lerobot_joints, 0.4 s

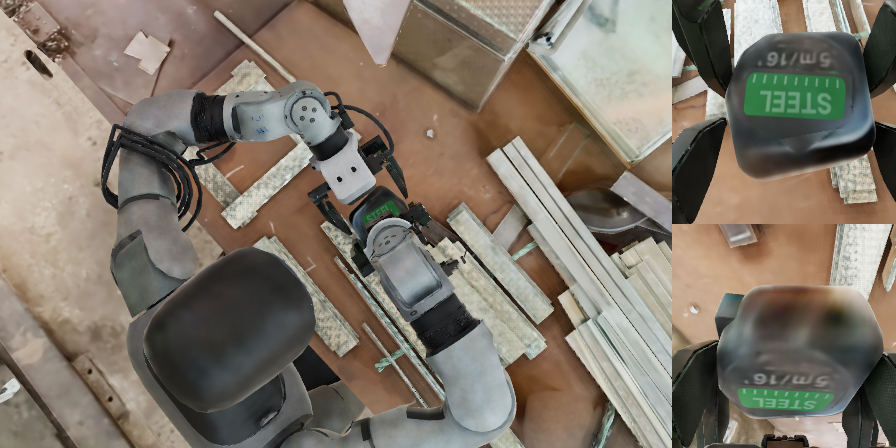R joints -115 -42 70 -12 -85 -74 3, 254 20 125, 21 29 -93, -97 15 -18, 74. L joints -54 64 -30 -16 -35 26 -66, 257 47 123, -1 -81 -59, -98 14 -17, 81. Camera 103 -61 1090, 11 13 -99, 77 -64 0
{"right_j1.pos": -114.9, "right_j2.pos": -41.9, "right_j3.pos": 70.0, "right_j4.pos": -11.8, "right_j5.pos": -85.4, "right_j6.pos": -73.7, "right_j7.pos": 3.3, "right_grip.pos": 90, "left_j1.pos": -54.4, "left_j2.pos": 64.0, "left_j3.pos": -29.8, "left_j4.pos": -16.1, "left_j5.pos": -35.0, "left_j6.pos": 25.7, "left_j7.pos": -66.1, "left_grip.pos": 99}

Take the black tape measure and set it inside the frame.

{"right_j1.pos": -114.9, "right_j2.pos": -41.8, "right_j3.pos": 70.0, "right_j4.pos": -11.7, "right_j5.pos": -85.5, "right_j6.pos": -73.8, "right_j7.pos": 3.1, "right_grip.pos": 67, "left_j1.pos": -54.3, "left_j2.pos": 63.6, "left_j3.pos": -30.0, "left_j4.pos": -16.1, "left_j5.pos": -34.5, "left_j6.pos": 25.4, "left_j7.pos": -65.9, "left_grip.pos": 67}
